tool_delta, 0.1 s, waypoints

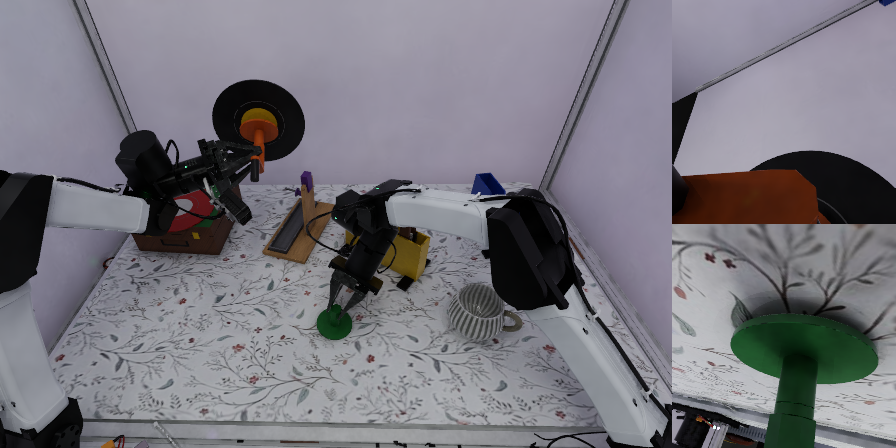R -13 594 439, -48 77 -42, 85 29 -45, 23. L -156 356 614, 93 -13 34, -5 88 46, 20. Camera 654, -1 65 76, 100 2 0

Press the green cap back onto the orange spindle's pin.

R504506503499501501501 L499500500500500500480
